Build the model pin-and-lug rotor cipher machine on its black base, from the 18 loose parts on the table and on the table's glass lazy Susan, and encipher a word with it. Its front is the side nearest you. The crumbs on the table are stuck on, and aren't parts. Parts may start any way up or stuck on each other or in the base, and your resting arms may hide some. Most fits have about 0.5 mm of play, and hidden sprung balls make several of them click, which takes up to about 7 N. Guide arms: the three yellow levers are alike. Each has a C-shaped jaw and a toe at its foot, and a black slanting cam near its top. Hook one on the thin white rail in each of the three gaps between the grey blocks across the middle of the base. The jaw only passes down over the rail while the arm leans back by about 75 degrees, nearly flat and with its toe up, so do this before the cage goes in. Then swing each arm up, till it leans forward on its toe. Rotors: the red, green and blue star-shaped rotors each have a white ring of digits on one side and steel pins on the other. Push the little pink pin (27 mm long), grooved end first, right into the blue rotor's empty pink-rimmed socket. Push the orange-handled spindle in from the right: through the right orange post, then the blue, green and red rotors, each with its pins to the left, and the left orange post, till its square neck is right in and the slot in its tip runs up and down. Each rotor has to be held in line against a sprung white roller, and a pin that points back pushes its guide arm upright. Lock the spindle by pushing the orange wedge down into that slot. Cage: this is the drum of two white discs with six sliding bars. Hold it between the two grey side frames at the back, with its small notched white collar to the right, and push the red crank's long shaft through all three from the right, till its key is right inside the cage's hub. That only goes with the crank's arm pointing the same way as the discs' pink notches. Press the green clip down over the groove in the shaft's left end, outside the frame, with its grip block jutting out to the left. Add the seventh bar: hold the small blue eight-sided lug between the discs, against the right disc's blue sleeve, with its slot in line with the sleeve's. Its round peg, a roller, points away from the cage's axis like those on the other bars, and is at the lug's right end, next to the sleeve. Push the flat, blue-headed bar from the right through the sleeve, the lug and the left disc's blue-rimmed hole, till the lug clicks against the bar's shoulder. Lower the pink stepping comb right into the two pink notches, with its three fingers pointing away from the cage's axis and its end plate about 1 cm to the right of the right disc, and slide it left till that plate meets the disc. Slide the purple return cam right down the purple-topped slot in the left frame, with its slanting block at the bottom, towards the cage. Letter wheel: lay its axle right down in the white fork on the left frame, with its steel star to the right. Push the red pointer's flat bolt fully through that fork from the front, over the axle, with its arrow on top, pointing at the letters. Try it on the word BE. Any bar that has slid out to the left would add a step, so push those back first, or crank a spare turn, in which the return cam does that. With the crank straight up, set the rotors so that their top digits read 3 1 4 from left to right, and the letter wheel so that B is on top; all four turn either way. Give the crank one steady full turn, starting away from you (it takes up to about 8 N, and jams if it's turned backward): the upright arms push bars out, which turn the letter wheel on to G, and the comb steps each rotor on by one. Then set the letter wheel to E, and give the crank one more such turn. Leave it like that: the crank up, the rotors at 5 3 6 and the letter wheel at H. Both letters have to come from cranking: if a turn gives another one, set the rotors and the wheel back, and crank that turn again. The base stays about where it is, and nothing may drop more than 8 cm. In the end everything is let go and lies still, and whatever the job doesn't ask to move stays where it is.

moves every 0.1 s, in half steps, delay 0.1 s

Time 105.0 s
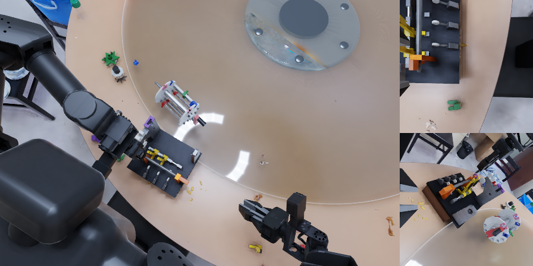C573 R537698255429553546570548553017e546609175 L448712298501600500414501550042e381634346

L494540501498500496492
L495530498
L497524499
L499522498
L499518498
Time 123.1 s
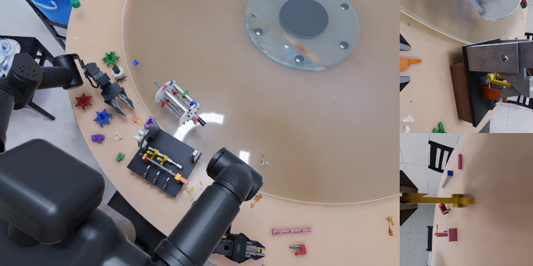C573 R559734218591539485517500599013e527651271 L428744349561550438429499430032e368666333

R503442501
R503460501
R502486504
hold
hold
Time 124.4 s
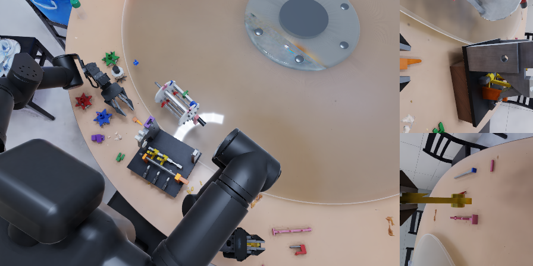C573 R552711228582557493499514599013e531625274 L428744349561550438429499430032e368666333

R454458564491482527490e502414490
R455466561492484524490e507430483
R461472556494484519490
R460478552495486521490
R455482557493486522490
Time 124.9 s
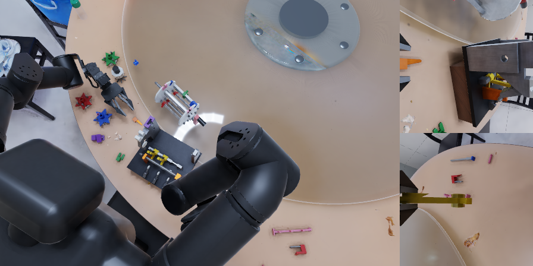C573 R542703241570572496483521596013e532606270 L428744349561550438429499430032e368666333

R453478562493482522490
R447476568491480522490e440348463
R458480549493486517490e443376473
R479476529495488507490e457418482
R503484505
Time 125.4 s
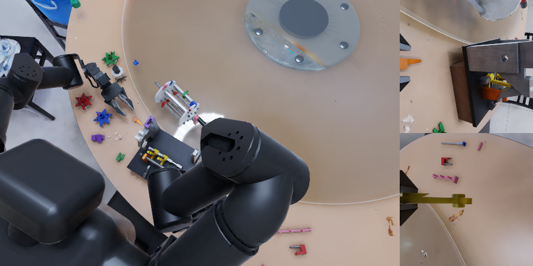C573 R533700252559580500471522593013e527587265 L428744349561550438429499430032e368666333

hold
hold
hold
R477472521
R453444545
R446450566499490507490
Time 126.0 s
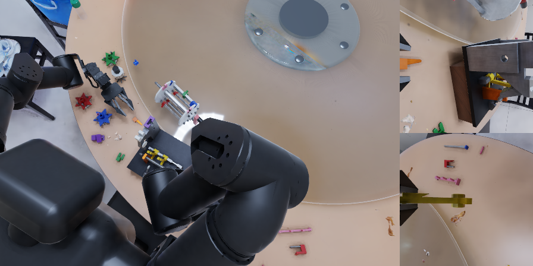C573 R529695254559580497472524593013e523579260 L428744349561550438429499430032e368666333

R453468565497484515490
R469480552492484520490e496440414
R474488550491484522490e518464418
R474496545491486525490
R471500549491484525490
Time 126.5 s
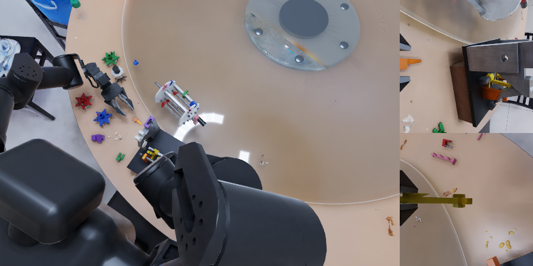C573 R516692269540592499450523583013e521566245 L428744349561550438429499430032e368666333

R472506550489482526490
R470510551489482526490e547528496
R469516552489484526490e552542509
R463520551487482527490
R464524552487480527490
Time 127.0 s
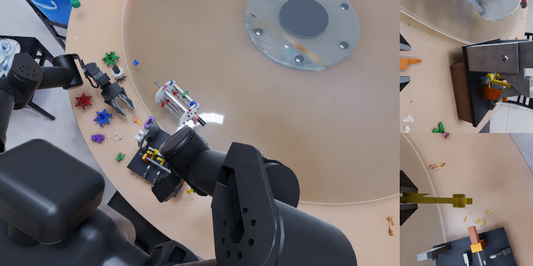C573 R507695281518598493431518570013e529573245 L428744349561550438429499430032e368666333

R464528552488480529490
R466532551488482529490
R468534551487482527490
R467538549487480527490
R466540547487480527490e518586556
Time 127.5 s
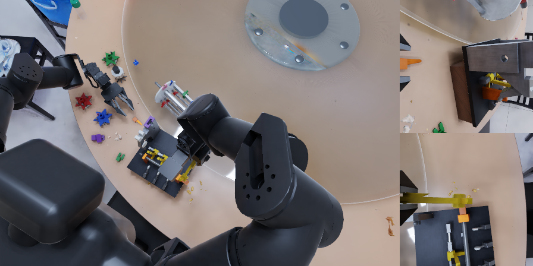C573 R499702292497599483418507556013e534585255 L428744349561550438429499430032e368666333

R468546548490486521490e511586553
R468552548493492513490
R472546537496494509490
R474550532
R476552533e497564529
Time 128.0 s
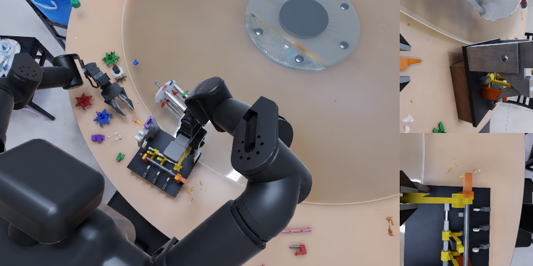C573 R493714302487597477413500550013e534602267 L428744349561550438429499430032e368666333

R476550528e500566522
R482536521
R489532513
R494528510
R495526507e509540500
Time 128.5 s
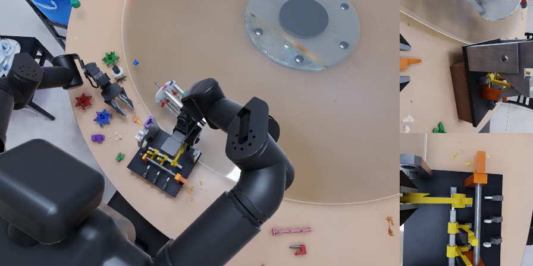C573 R489724307488597477413500549013e533614272 L428744349561550438429499430032e368666333

R497522506e513540495
R494518505
R496512505
R498510505
R497510506e507524496
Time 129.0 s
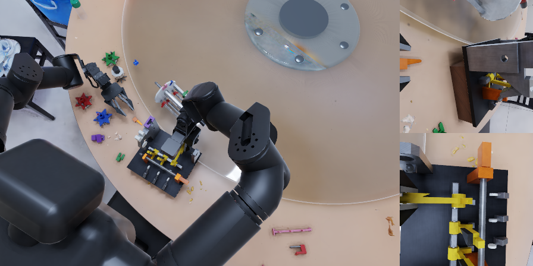C573 R489727308487596477413500549013e534620272 L428744349561550438429499430032e368666333

R496512505e509528495
R495512503
R497506504
R500502504
hold
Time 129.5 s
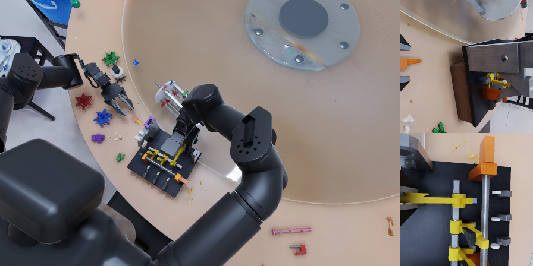C573 R488729308487596477413500549013e535623272 L428744349561550438429499430032e368666333

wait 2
R503504501
R504508500
R503506501
hold
Re506510495
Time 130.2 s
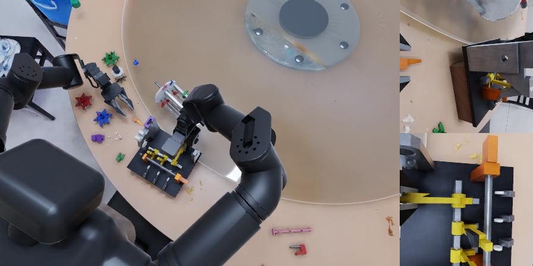C573 R489730309487597477413500549013e535624272 L428744349561550438429499430032e368666333

Re508510494
hold
hold
R502504499
R502508499
R500512500
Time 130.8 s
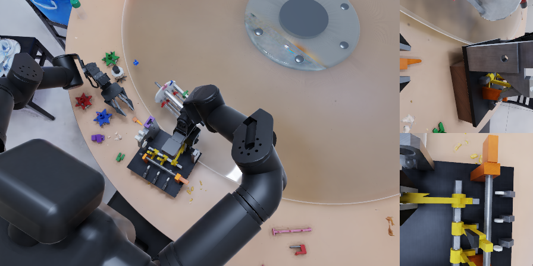C573 R489731309487597477413500549013e535626271 L428744349561550438429499430032e368666333

R500512500
R499512498e507522492
R500512500e509524491
R502512499
R502510499
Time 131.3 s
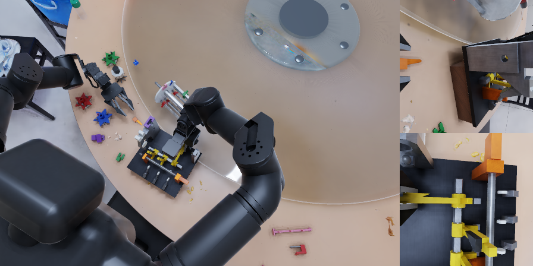C573 R488734309487596477413500549013e535629271 L428744349561550438429499430032e368666333

R500506500
hold
hold
hold
R499492498514500493490
R498484496529500483490
